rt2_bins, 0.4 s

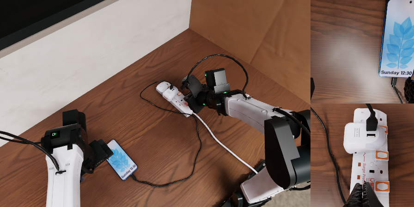R 391 -377 96, 67 6 -74, 11 -99 2, 0. L 399 50 117, -1 0 -100, 1 -100 0, 89. Camera 144 -3 784, 39 -33 -86, -66 -75 -1

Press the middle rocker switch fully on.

0 136 111 126 129 129 132 255 128 128 130 127 127 127 0
